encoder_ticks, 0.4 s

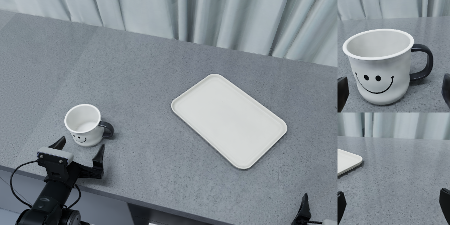R joints 0 -1 3 -5 10 3, 186 -296 82, 99 -3 -15, -2 -100 6, 100. L joints 4 1 2 -4 13 5, 184 309 66, 97 7 -21, 7 -100 -4, 100. Camera -114 -4 720, 57 16 -81, 27 -96 0
2043,2038,2077,1992,2161,2079,100,2098,2056,2075,2000,2198,2109,100

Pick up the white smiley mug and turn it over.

2043,2038,2077,1992,2161,2079,100,2193,2299,1807,1977,2478,2147,100
